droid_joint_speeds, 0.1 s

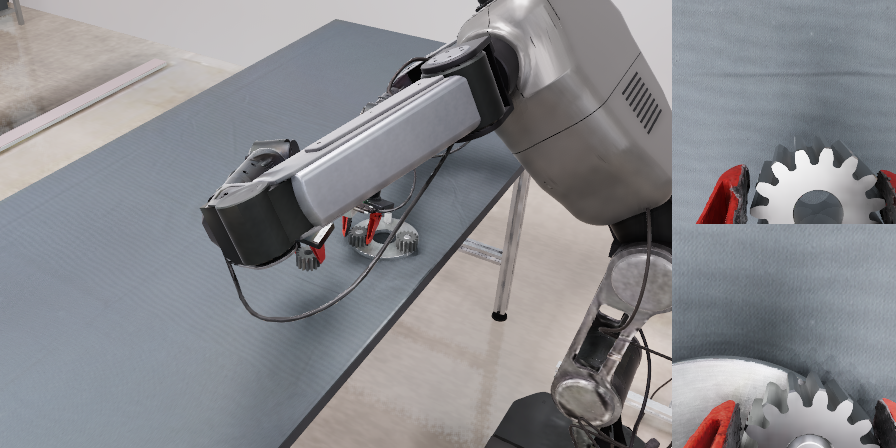R joints 3 173 -64 -44 -83 16, 247 86 28, 1 34 -94, 100 -1 1, 42. L joints -16 105 -36 18 62 22, 238 275 108, -1 -34 -94, -100 1 0, 42. Camera -337 1118 874, 43 -70 -57, -85 -53 0

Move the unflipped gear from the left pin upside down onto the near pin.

[0.13, 0.01, 0.11, 0.15, -0.06, 0.12, 0.72, 0.00, 0.00, 0.00, 0.00, 0.00, 0.00, 0.72]
